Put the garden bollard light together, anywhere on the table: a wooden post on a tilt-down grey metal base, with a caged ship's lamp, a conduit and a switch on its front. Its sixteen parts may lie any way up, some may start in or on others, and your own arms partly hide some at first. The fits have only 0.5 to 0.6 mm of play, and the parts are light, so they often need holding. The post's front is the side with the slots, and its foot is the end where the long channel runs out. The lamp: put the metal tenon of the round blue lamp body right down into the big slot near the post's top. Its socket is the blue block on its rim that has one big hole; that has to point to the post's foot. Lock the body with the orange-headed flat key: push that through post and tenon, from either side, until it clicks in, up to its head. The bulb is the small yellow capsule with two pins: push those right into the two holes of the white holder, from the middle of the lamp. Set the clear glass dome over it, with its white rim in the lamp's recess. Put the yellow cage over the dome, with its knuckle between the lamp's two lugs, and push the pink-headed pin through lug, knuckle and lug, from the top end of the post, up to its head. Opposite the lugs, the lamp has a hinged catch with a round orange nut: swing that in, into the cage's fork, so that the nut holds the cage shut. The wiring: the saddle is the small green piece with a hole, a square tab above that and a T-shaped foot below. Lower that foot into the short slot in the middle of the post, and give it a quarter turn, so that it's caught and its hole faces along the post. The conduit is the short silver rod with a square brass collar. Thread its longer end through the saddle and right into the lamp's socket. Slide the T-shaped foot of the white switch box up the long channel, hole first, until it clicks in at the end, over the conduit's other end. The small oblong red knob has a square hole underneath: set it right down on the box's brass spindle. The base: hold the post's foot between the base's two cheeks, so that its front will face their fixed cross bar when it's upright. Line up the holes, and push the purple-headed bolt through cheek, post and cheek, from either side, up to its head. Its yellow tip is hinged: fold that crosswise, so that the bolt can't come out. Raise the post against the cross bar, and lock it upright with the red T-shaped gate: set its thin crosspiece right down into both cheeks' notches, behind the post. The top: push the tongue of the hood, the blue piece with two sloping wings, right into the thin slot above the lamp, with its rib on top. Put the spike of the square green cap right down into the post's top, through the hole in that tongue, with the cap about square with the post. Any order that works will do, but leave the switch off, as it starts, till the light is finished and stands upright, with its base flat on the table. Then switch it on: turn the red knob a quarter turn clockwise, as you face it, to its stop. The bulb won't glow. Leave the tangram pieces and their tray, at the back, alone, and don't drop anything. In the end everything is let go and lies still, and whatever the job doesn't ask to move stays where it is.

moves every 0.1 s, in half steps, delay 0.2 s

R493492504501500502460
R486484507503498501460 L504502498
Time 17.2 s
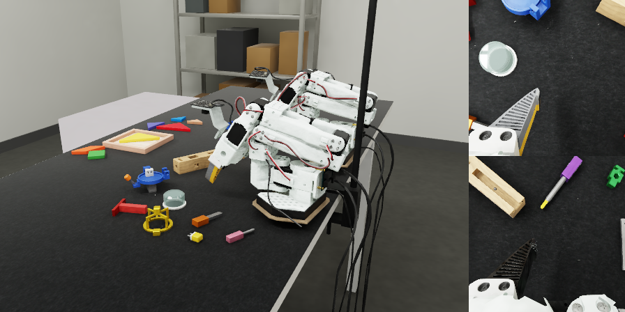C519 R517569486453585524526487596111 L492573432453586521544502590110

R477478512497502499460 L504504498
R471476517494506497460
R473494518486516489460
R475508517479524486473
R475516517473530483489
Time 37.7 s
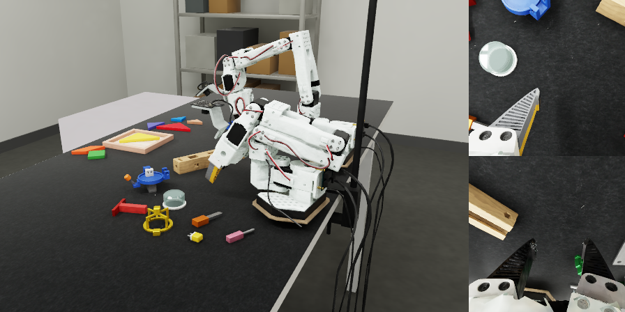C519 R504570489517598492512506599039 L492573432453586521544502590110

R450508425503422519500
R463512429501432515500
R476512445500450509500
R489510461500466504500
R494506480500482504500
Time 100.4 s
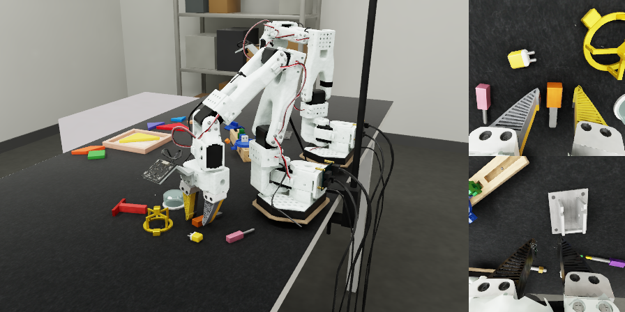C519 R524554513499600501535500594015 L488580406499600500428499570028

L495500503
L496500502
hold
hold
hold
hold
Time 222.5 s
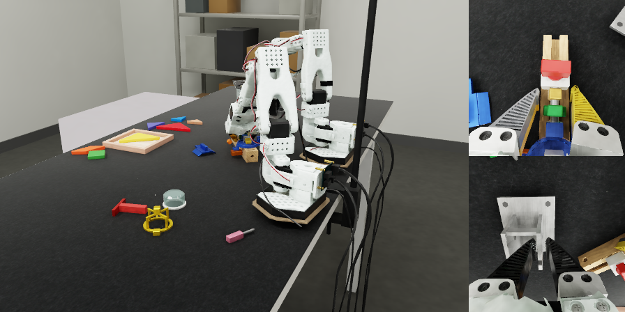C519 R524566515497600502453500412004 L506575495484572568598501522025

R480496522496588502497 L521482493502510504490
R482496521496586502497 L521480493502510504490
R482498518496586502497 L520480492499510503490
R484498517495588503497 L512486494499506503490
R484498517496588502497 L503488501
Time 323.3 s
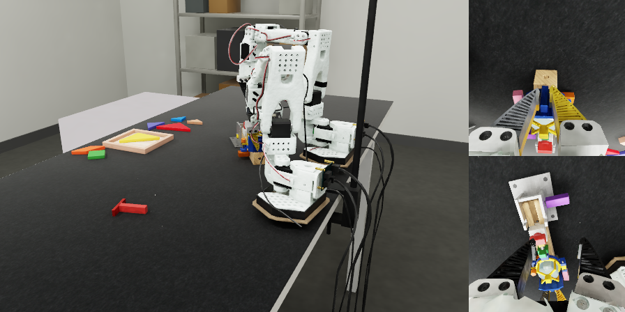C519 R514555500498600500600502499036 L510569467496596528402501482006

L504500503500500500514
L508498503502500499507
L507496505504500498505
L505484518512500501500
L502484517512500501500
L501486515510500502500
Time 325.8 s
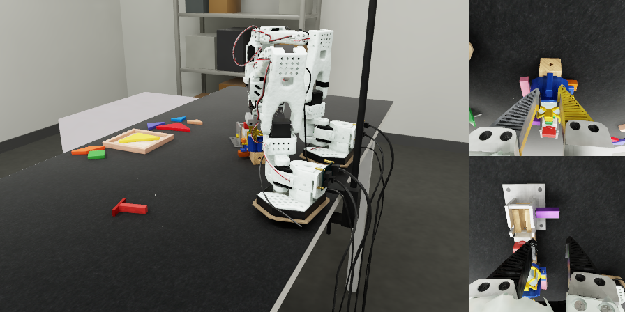C519 R521558507498600500596502529023 L511564468496594533401501483014

R562520533499448498500 L501504488493500499500
R566520527499448498500 L501506488491500500500
R566522520499448498500 L501506488491500500500
R566522515499450498500 L501506488491500500500
R565522509499448498500 L500504491493500499500
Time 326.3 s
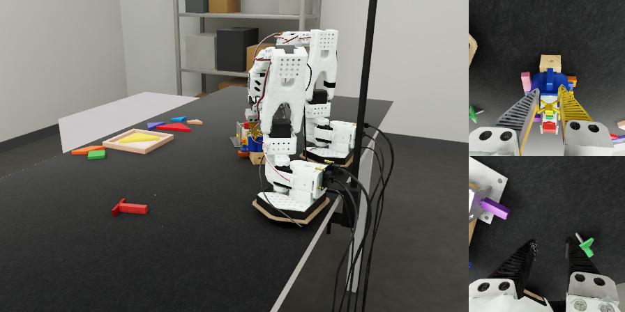C519 R537563515499600500568501574023 L511563468496594533401501483014

R567522503499448498500 L500504496
R560520498497454499500
R554518495498460501500
R539514493500472500500
R528510492498482501500
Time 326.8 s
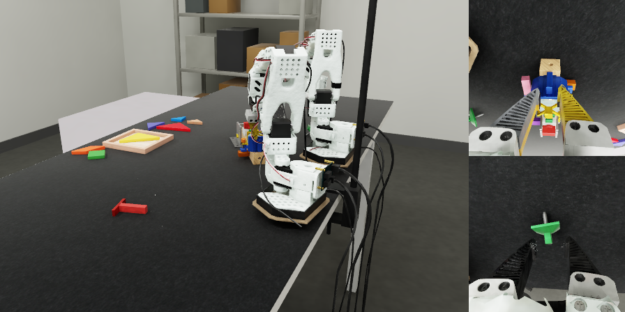C519 R552567517499600500526500597023 L512564467496595531401501483014

R514506497498490501500
R504504498
hold
hold
R485508501
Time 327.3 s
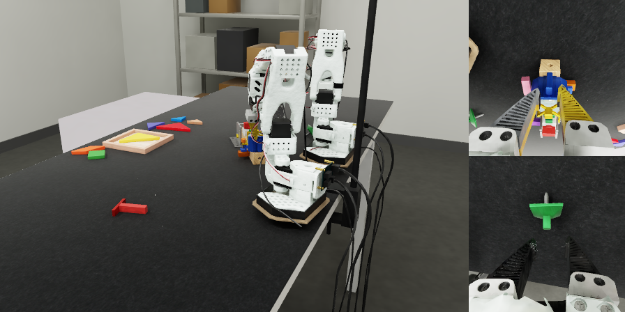C519 R556569516499600499518501598023 L512564467496595531401501483014

R470516502
R474520502
R488524499
R495522498
R496518500
R496510509502500499500
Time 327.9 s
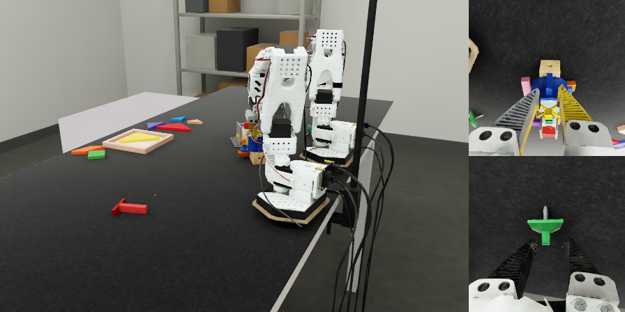C519 R553573517499600500517500598023 L512564467496595531401501483014

R497504515
R497502511
R497500506
R496500502
R496500502
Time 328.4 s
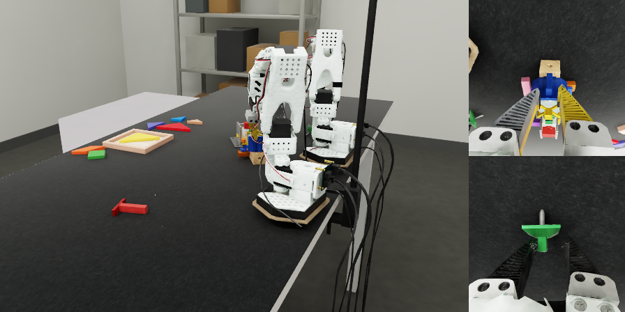C519 R553575517499600499518501598023 L512564467496595531401501483014

R495500503
R496498505
R497500504
hold
hold
hold
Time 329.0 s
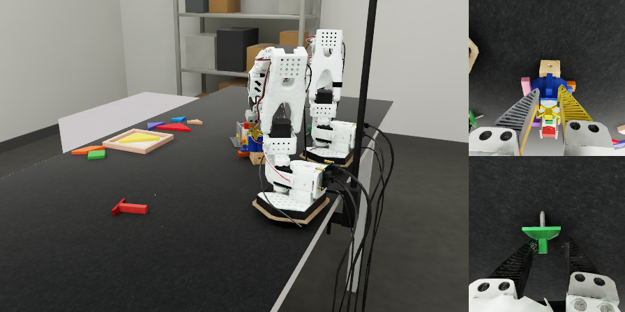C519 R552575517499600499517501598023 L512564467496595531401501483014

hold
R500500500502500499478
R500498500502500499478
R499498498500500500489
R501500497500500500493
R499500498500500500493
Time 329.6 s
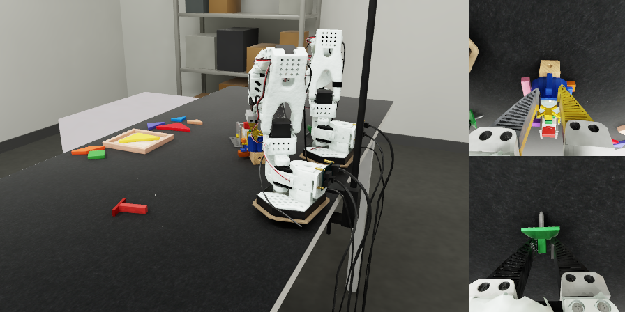C519 R552575518499600500517500598009 L512564467496595531401501483014

R500500500500500500493
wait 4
R490478503500494500493 L477496494500486500500
R479458507500488500493 L453496488500472500500
R449442515504468500493 L427494477497456499500
R424438515504452500493 L414494466497448499500
R407450508503444501493 L410494452499442498500
R401462500503442501493 L414494443496442497500
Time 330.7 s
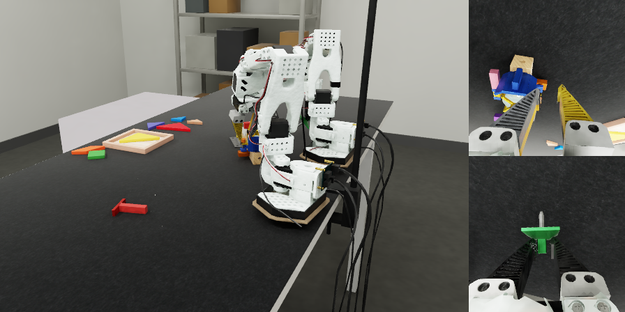C519 R545567519499600498502502600009 L500563463489595528408501461014

R396474486500440500493 L421494435499442498500
R395484476500440500493 L428496427499440498500
R399492462500440500493 L442498422499444498500
R402496454500440500493 L449498423499448498500
R407502442500442500493 L464500435499458498500
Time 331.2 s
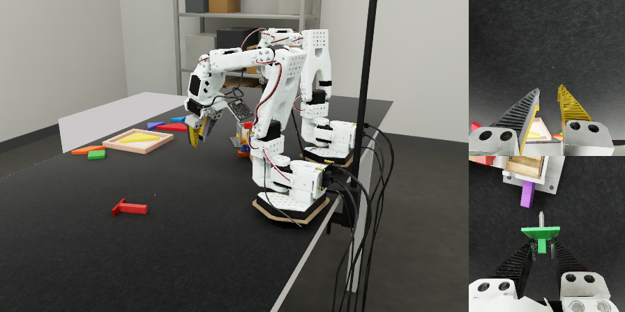C519 R519559516499600501454499589009 L479561447478596518441502419014

R412506435500444500493 L478500448499468498500
R419514427501444502493 L491500473499484498500
R424520422504444503493 L498502492
R439534417500448500493
R449546414499450498493
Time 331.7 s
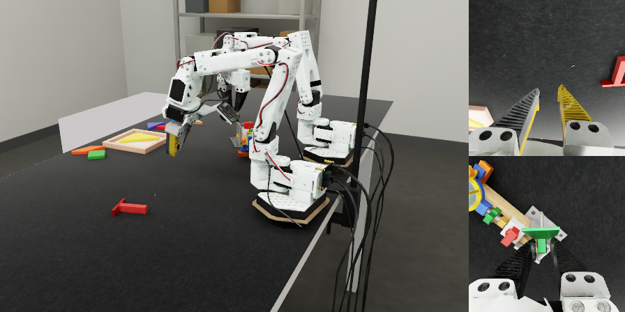C519 R496561499499600500417499556009 L472561434474596511466502406014

R463546420499456498493
R476550427500460496493
R488544455501474497493
R498538479501488497493
R503524494
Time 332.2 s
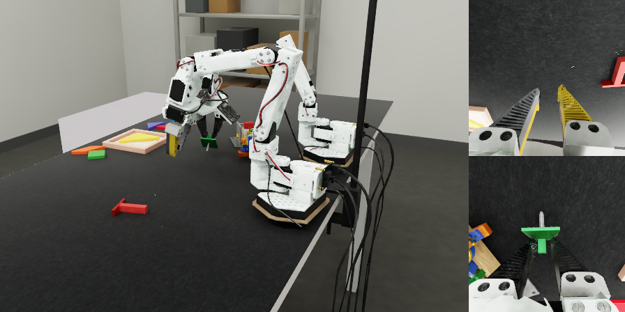C519 R484572479498600501402498520009 L472561434474596511466502406014

R501514497
R502508499
R503504501
R502504499
hold
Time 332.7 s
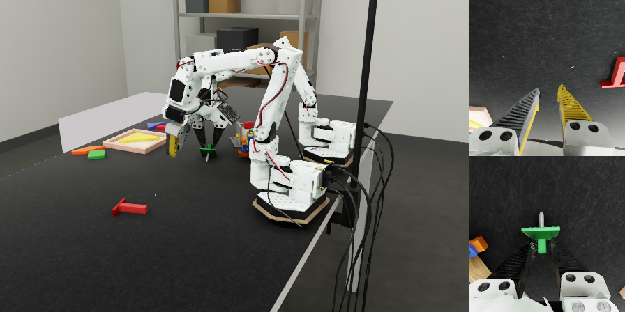C519 R484575478498600500402498519008 L472561434474596511466502406014

R501504502
hold
hold
R503504501
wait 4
R497496495501496502514
R492488488501492506510
R497490490500496504507
R500492496
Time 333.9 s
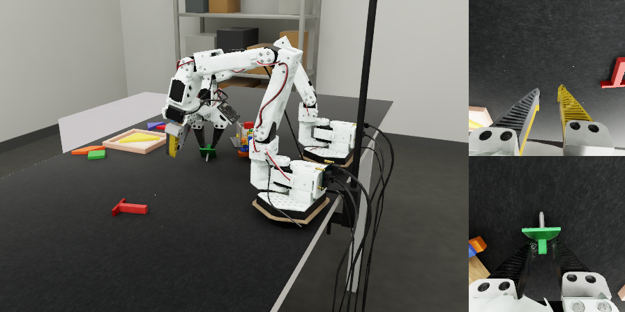C519 R484575477498600500401498516018 L472561434474596511466502406014

R499490498
R496490497
R496490497
R495490498
R496490497
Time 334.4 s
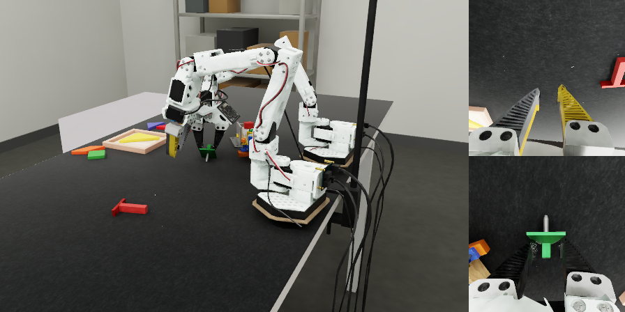C519 R485576477498600500401498515018 L472561434474596511466502406014

R497492499
R497494499
R497496499
hold
hold
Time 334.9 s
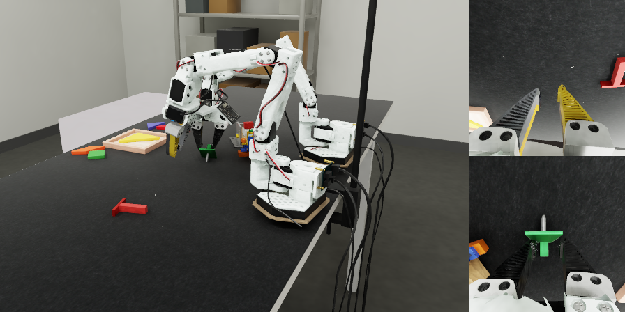C519 R484575477497600501401497515018 L472561434474596511466502406014

R500480500 L484506490496498497509
R501460502 L469514480494498492509
R496468502 L451524462491492487507
R496490502 L441530452491490482500
L444532444493488481500
L446530440495488482500
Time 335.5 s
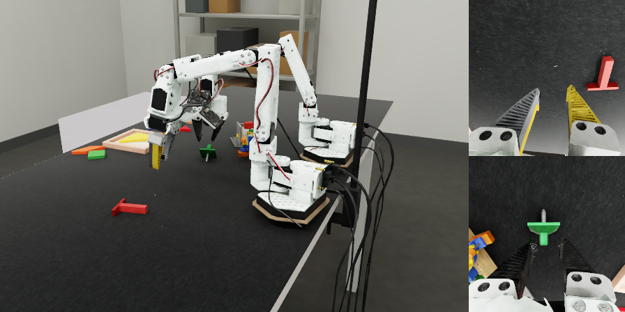C519 R484570477496600501401496515018 L463567426484599503473499404022

L457522448497490486500
L468516460500494491500
L479510473500496496500
L485508481
L491502491
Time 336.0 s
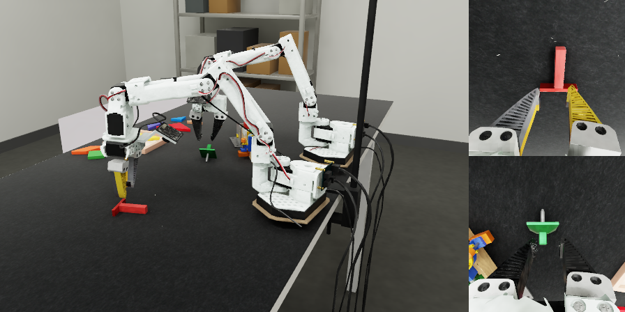C519 R484570477496600501401496515018 L454572415497600500481499402022

hold
hold
hold
hold
hold
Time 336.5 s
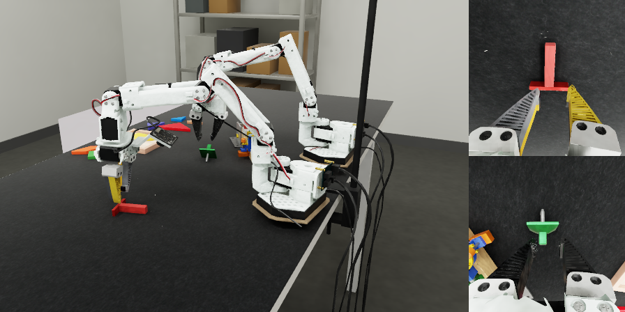C519 R484569477496600501401496515018 L452573413497600500482499402022

hold
L510506502
L519510501499502503500
L510516502499500507500
L494522501500500509500
L490522498499500507500
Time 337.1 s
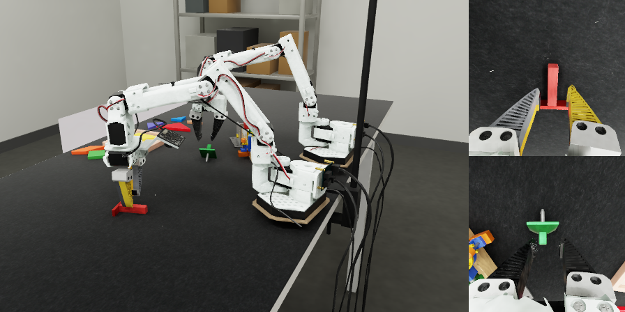C519 R484569477496600501401496515018 L458576413503600500481501402022

L489522497499500507500
L487514493500500509500
L482506491499500512500
L484502495501500511500
L487500498500500509500
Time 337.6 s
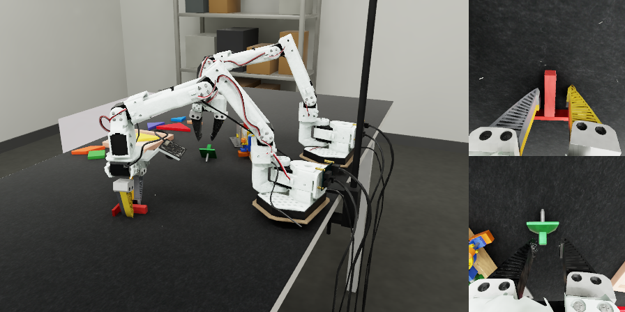C519 R484569477496600501401496515018 L457579412503600500481500402022

L485498501499500512500
L486498498499500512500
L486498498500500509500
L487500500500500509500
L491500500499500507500
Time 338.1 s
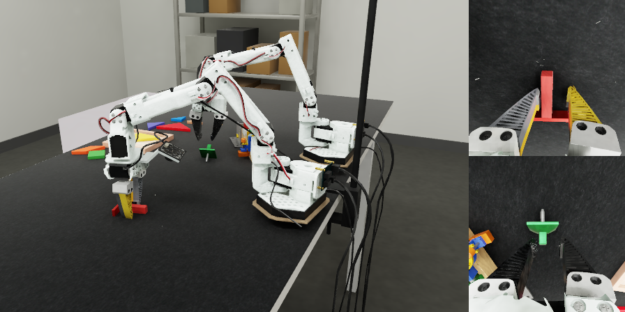C519 R484569477496600501401496515018 L457579412501600500481500402022

L494500501
hold
hold
L500500500500500500478
L498498501500500500478
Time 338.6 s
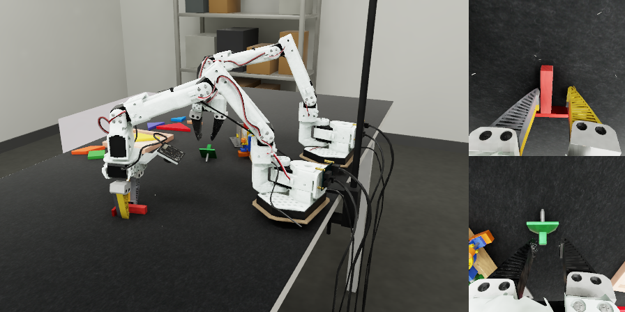C519 R484569477496600501401496515018 L456579411499600500481500402022

L500500500500500500488
L500500500500500500491
L500500500500500500491
L500500500500500500491
L500500500
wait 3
R505494527500512500500 L502484517500504500491
R512486554500524500500 L504468534500510500491
R522478581500538500500 L511474569499526498491
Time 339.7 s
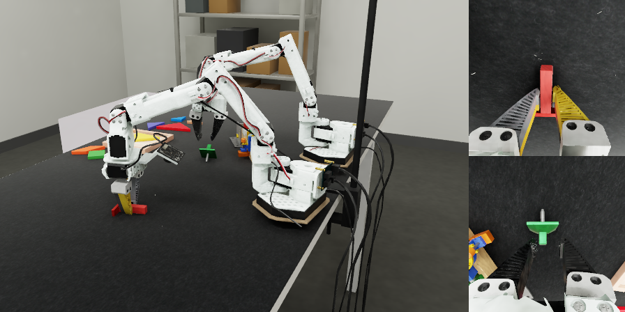C519 R484569477496600501401496515018 L455579412498600500481500402009

R527472592501544502500 L521490597498542496491
R527476578501538502500 L538496604498546492491
R526482559501528502500 L543494600497544495491
R514490531501514502500 L552496597498544496491
R504496512 L560496593498546496491
